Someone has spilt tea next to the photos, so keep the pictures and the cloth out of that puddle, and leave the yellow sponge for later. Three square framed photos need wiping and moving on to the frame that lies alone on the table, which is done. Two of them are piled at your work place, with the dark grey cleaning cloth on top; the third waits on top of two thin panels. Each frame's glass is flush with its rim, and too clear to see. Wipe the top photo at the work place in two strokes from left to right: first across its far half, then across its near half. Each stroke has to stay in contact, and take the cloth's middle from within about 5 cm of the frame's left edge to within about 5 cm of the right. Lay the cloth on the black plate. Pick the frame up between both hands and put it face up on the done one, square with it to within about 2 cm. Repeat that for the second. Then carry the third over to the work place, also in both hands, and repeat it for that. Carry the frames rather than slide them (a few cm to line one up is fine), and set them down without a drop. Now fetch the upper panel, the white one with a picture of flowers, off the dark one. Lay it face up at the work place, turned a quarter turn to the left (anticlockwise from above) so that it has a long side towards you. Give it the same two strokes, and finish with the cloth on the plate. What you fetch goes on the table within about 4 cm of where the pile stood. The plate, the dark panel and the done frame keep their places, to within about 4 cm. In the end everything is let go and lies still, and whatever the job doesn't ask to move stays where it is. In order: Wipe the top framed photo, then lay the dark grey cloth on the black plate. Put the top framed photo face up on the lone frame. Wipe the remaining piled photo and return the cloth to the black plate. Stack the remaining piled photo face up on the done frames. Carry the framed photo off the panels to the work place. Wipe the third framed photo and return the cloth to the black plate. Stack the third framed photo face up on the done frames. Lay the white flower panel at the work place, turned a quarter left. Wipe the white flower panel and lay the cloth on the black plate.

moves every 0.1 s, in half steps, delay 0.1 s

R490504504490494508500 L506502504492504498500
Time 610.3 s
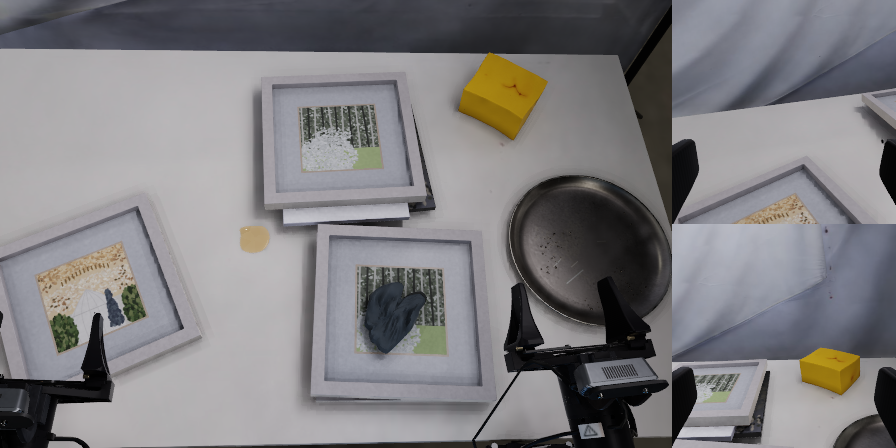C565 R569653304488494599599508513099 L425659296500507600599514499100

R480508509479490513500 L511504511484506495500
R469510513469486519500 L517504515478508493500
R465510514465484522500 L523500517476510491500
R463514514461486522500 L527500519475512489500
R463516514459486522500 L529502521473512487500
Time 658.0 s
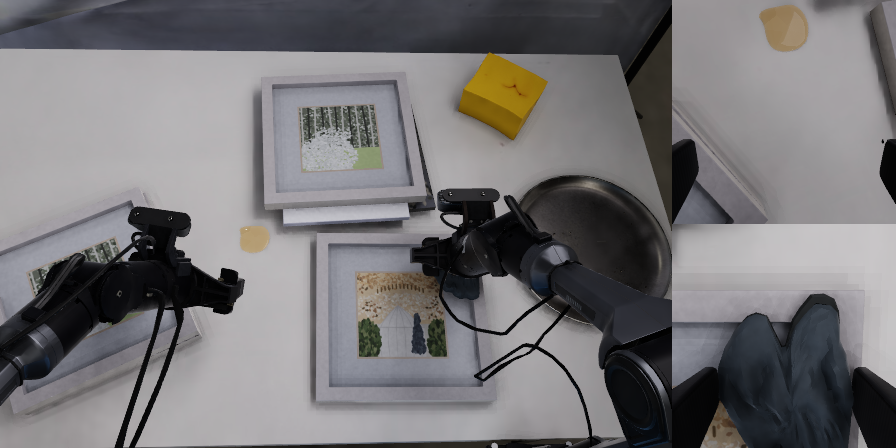C565 R554707331497596527600502501073 L462689316530589535594478475100

R526464467490500500490
R478466459492500500490
R444476459
R426488460
R426496458
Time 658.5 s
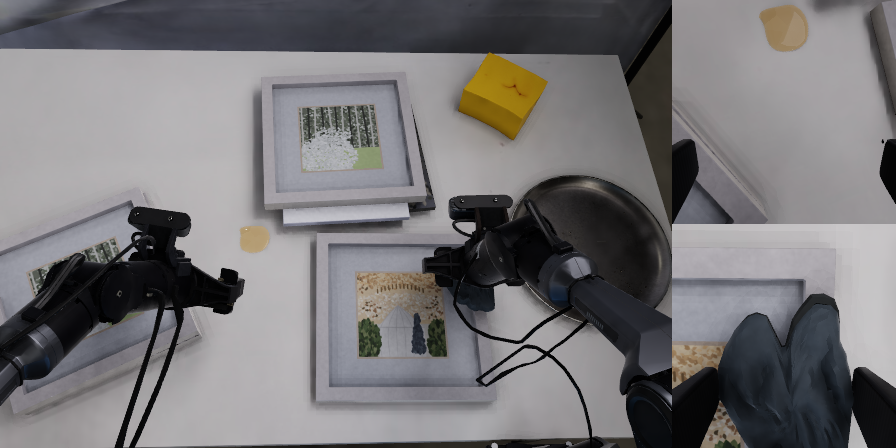C565 R554702325499598522600501502073 L462689316530589535594478475100

R428500454
R430502453
R430502451498504502490
R428502452
R428502454
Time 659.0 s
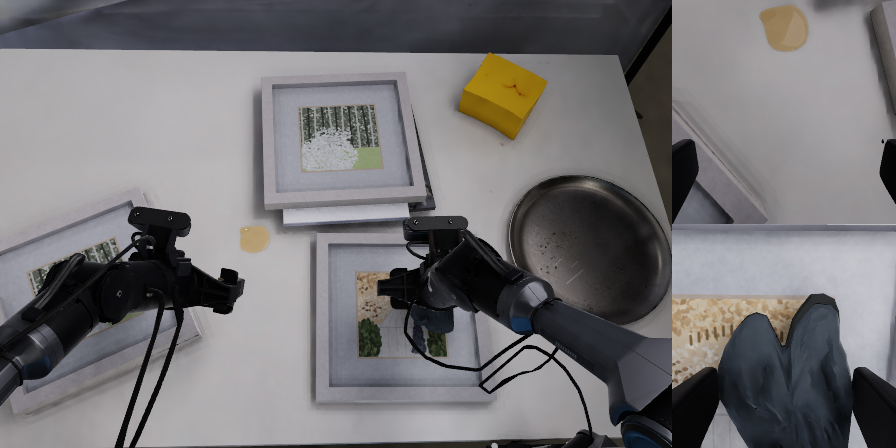C565 R538701316498597522600501502073 L462689317530589535594478475100

R428502456
R426504456
R428504456
R428504456498502500490
R428504456
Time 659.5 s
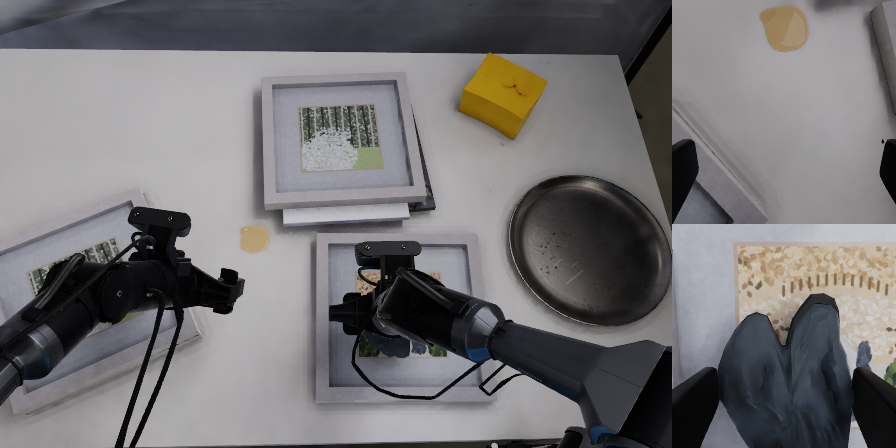C565 R522701307497597523600503501073 L462689317530589535594478475100

R430506457
R432510459
R434514461
R457522472498500500490
R477528483
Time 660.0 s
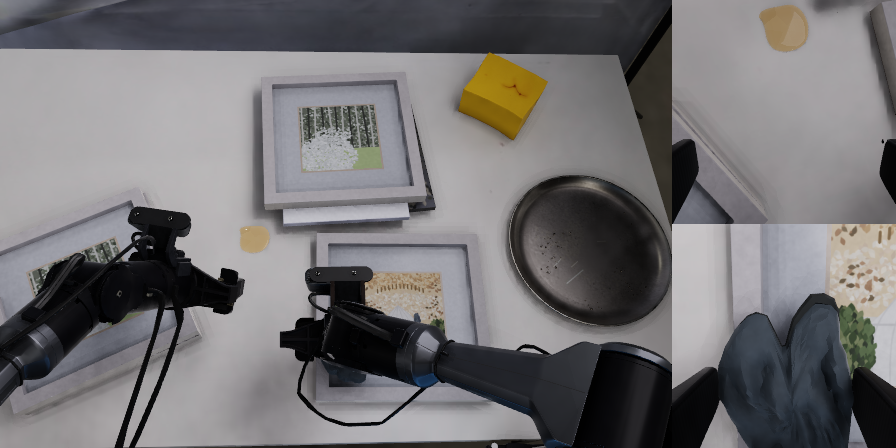C565 R507702298497597523600503501073 L462689317530589535594478475100

R494542494
R498552498
R532542500
R562530497
R586528496
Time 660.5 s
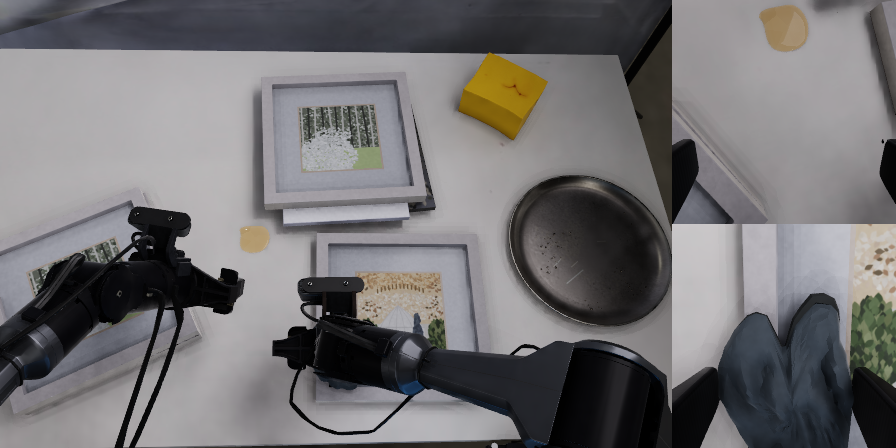C565 R505706298494597524600505502073 L462689317530589535594478475100

R608530497496502492490
R624532494495502486490
R627532490493502486490
R627532486493502486490
R627532484491502486490
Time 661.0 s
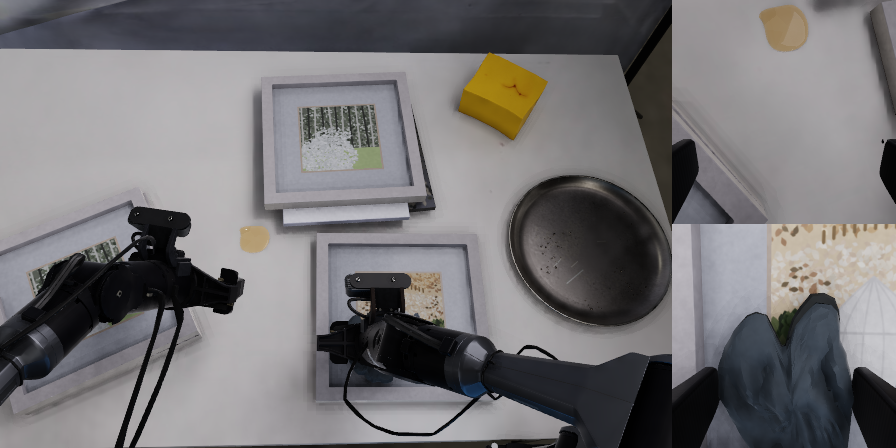C565 R520706300490596526600510502073 L462689317530589535594478475100

R623530482491500486490
R623530480491498486490
R623530478491498486490
R621530476491498486490
R619530474489498487490
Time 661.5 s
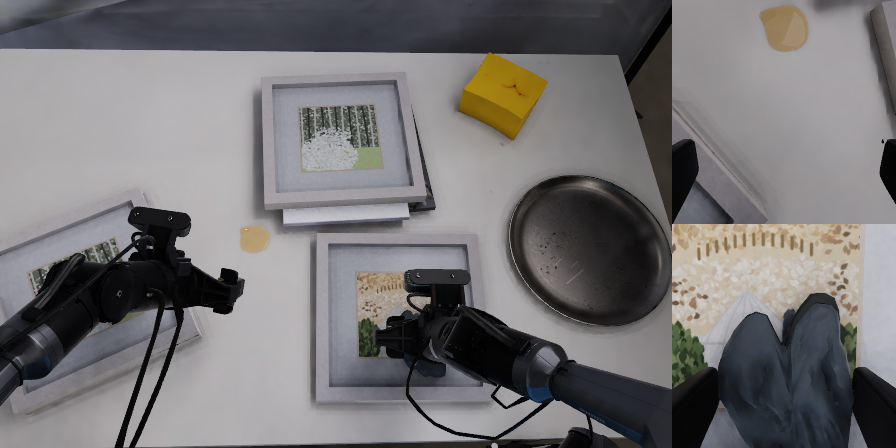C565 R539706302492596528600508501073 L462689317530589535594478475100

R618528472489498487490
R614528470489498489490
R584500468489498489490
R556472469488498491490
R539468480488500495490
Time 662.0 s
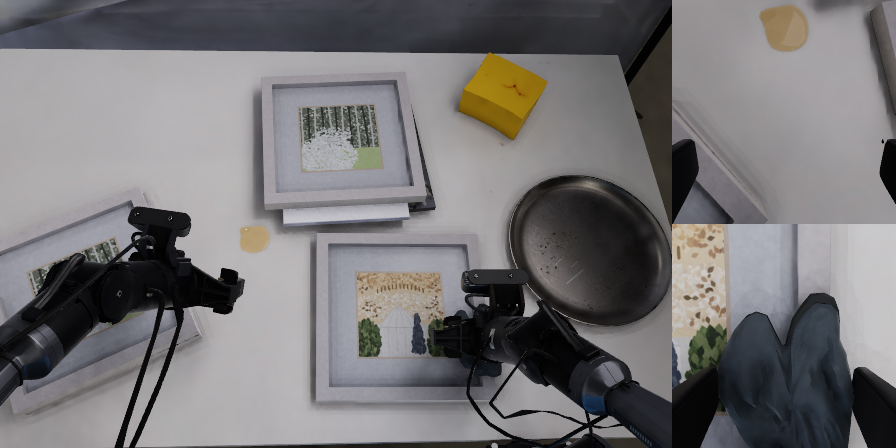C565 R559706301497596527600503501073 L462689317530589535594478475100

R528468503
R534480532500502502490
R548490546500504502490
R555498555
R557502559500504502490
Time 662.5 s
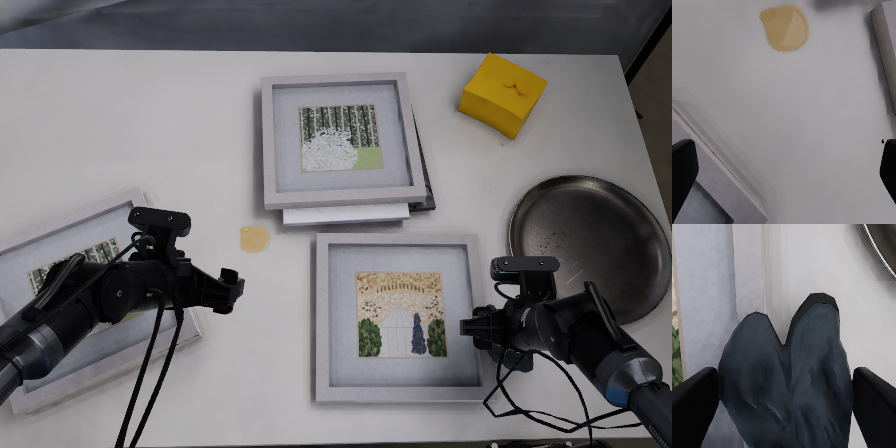C565 R568701304500597522600500499073 L462689317530589535594478475100

R557502563502504502490
R559500565502506502490
R559500565502506502490
R561500565502506502490
R561502565504506502490
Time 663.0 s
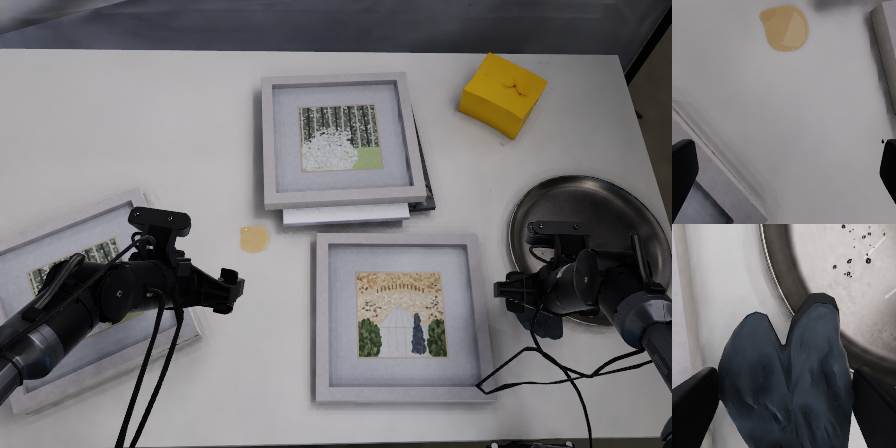C565 R581701316501598521600500495073 L462689317530589535594478475100

R561502563504506502490
R561502563502506502490
R561502563502506502490
R561504561502506502490
R561508559500506502490
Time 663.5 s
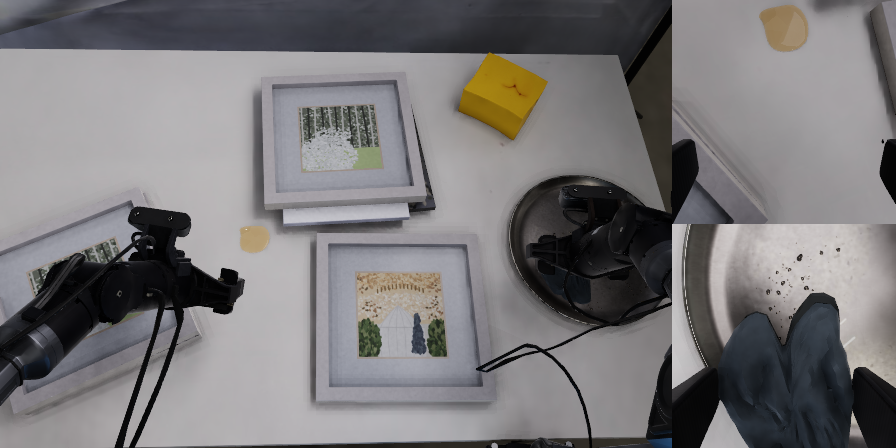C565 R594701330502597522600500491073 L462689317530589535594478475100

R557510555500506502490
R542538540
R525564525
R511562513
R506546510
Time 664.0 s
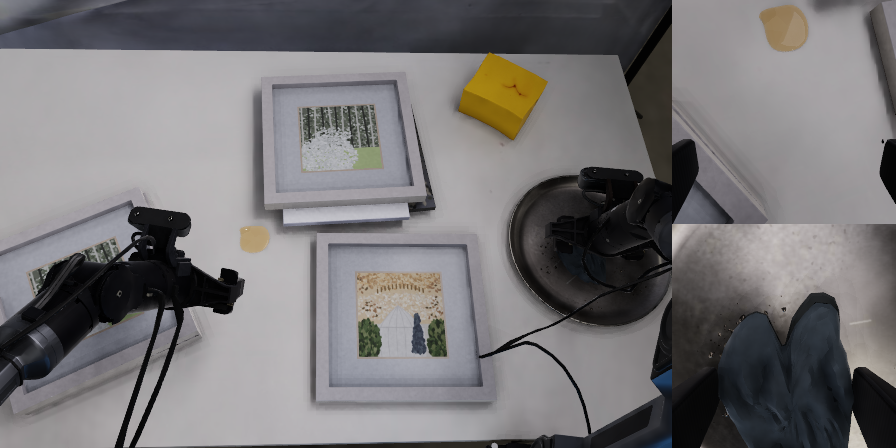C565 R604707339502598521599500489073 L462689317530589535594478475100

R504534504
R502522502502504502527
R500514500502504502527
R500512498502504502518
R500510498
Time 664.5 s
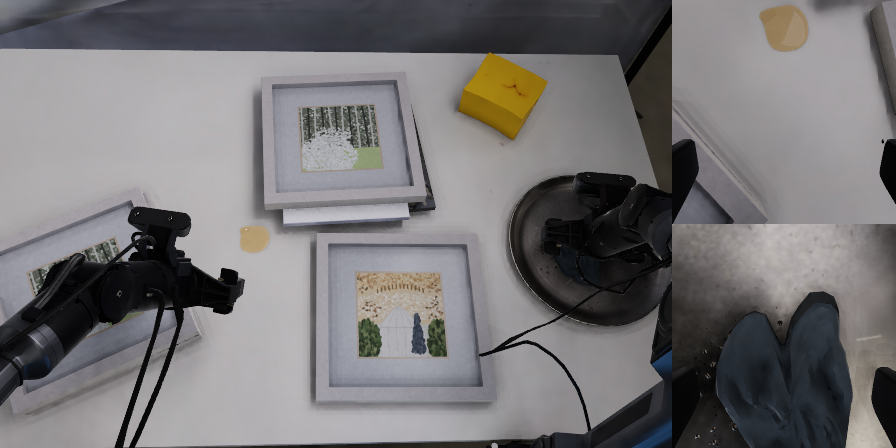C565 R604712340502598521599500489097 L462689317530589535594478475100

R500508498
R498508496
R500506498
R500484498504502500500
R500458500508500498500
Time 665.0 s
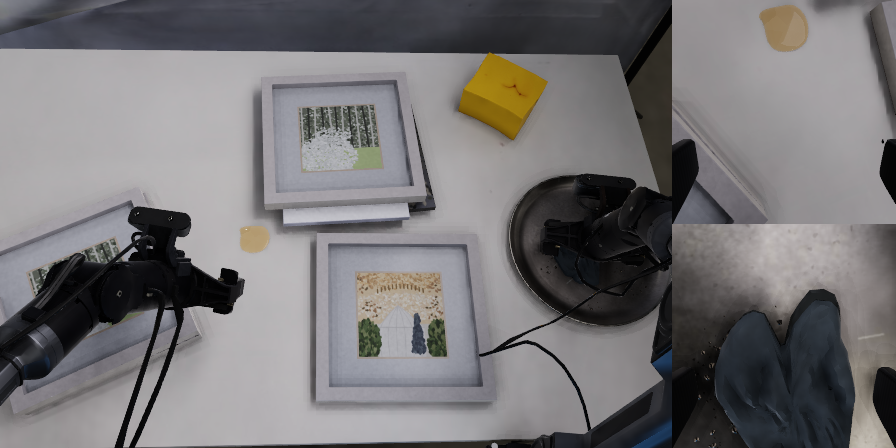C565 R604712340502598522599501488098 L462689317530589535594478475100

R500436500510500498500
R500422500512498499500
R498444498508498498500
R500468500
R500484500
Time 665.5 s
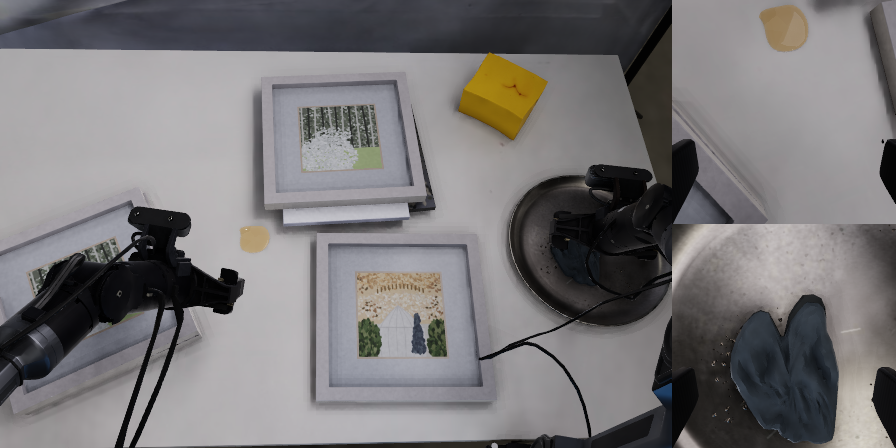C565 R604703340503596528599501487098 L462689317530589535594478475100

R500490500
R500490500
R500490500
R500490500
R500494502
R500496502
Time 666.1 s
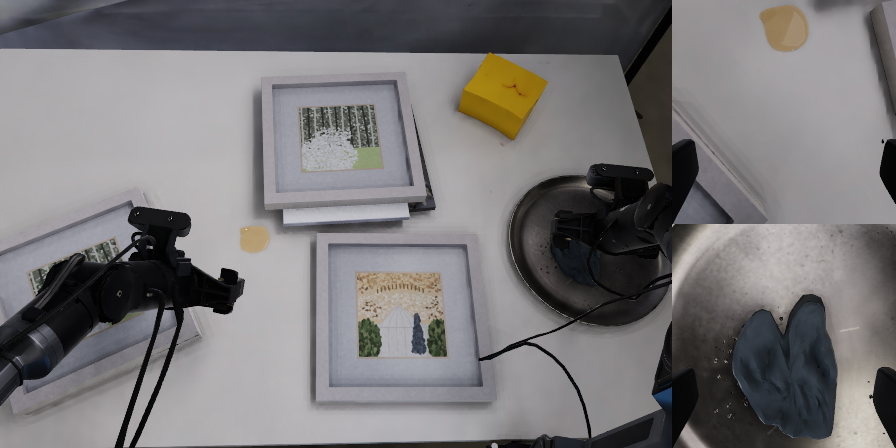C565 R604702339503596528599501488098 L462689317530589535594478475100

hold
hold
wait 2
R479498487502496506480 L520506497498498500500
R457498474504494510480 L542510494496496500500
R436500459505490514489 L563512491494494498500
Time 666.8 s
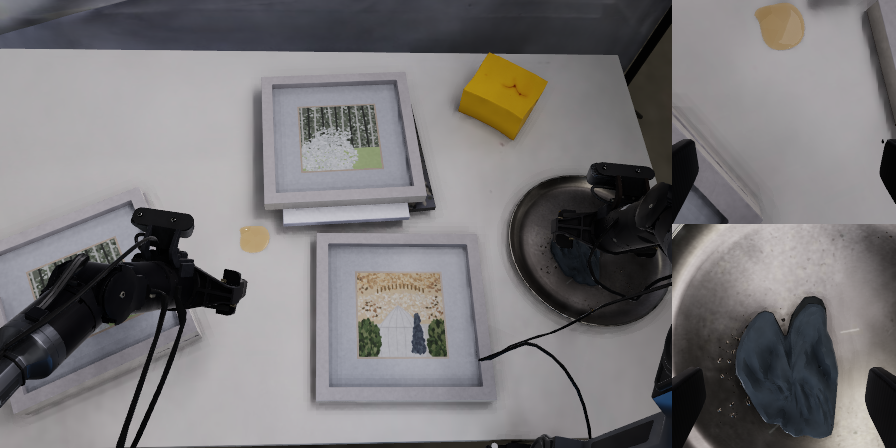C565 R603700339501595530599502489085 L465690316530589534594478475100

R424504452505488516500 L568514493494492498500
R426504454507488514500 L568512493494490498500
R426502456507488514500 L570512493494490498500
R426502456507488514500 L570514493494490498500
R428502458507488514500 L568514493494490496500
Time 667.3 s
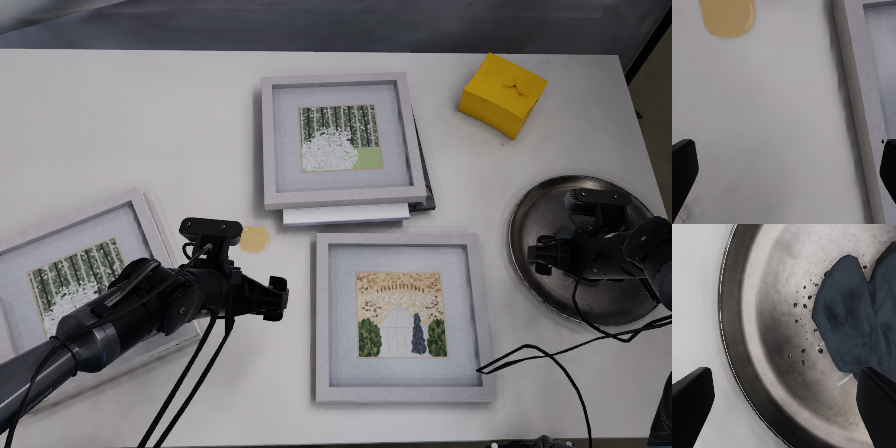C565 R589700329489594533599513497079 L479693314529591530595477480100

R426502456507488514500 L570514493494490496500
R426502456509488514500 L572512494494490496500
R428502456507488514500 L570512493496492498500
R434504459507490512500 L566512493496492498500
R440504463505490512500 L556512493496492498500
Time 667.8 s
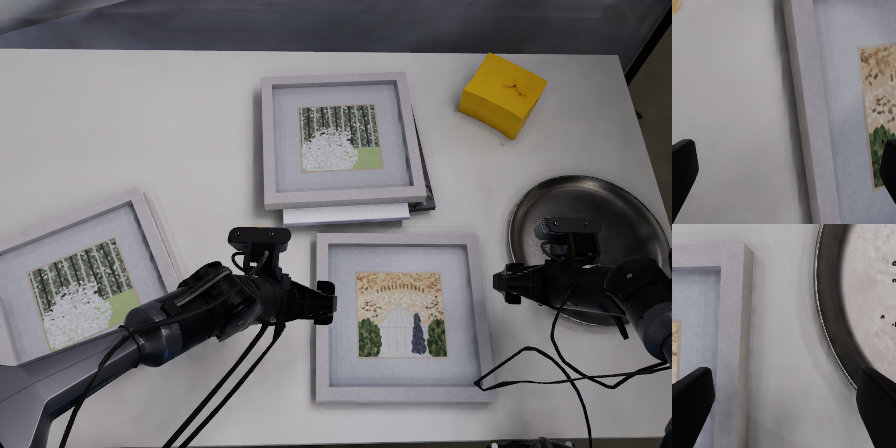C565 R574699320476590537597524506079 L494696312529592528596474486100

R450504467504492510500 L546510494494494500500
R457504472504494508500 L538508494496494500500
R465504474502496506500 L528508495496496500500
R477504481 L516506495
R481506485502498504500 L512504497
